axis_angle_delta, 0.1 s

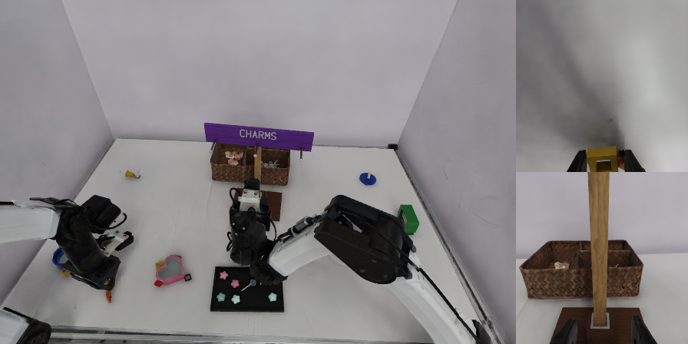R 382 -5 118, 99 -11 0, -11 -99 0, 40. L 175 348 23, -1 1 -100, -36 -93 0, 28. Camera -163 -11 691, 75 0 -67, 2 -100 2

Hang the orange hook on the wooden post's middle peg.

right position: 0.0 0.0 0.0; rotation: -0.90 0.44 -0.05 0.1; gripper: 4.0
left position: 0.0 0.0 0.0; rotation: -0.06 0.02 -1.00 0.5; gripper: 1.4
